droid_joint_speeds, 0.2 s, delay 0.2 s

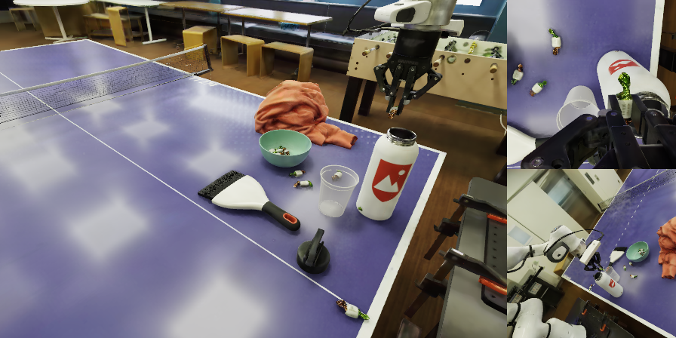R joints -32 -12 22 -146 7 133 -104, 421 -78 268, -2 3 -100, -100 6 3, 17. Camera 328 588 506, 48 -65 -58, -79 -61 2

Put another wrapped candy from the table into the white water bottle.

[-0.02, 0.14, 0.06, -0.08, -0.02, 0.21, 0.06, 1.00]
